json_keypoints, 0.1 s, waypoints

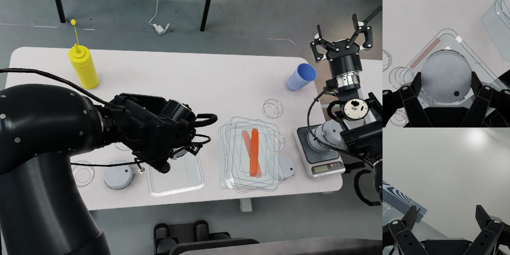R 644 -342 361, 96 13 24, -3 -82 57, 87. L 355 110 174, 21 -16 -96, -60 -80 0, 80. Camera 138 200 851, 34 -18 -92, -7 -98 17
{"right": {"points": [528.0, -357.0, 332.8, 645.2, -297.5, 330.9, 641.8, -385.8, 391.9]}, "left": {"points": [329.4, 129.7, 290.0, 324.7, 70.7, 174.3, 385.0, 150.2, 174.3]}}

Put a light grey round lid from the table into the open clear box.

{"left": {"points": [329.0, 131.0, 243.9, 325.5, 74.9, 128.1, 381.8, 149.2, 127.9]}}
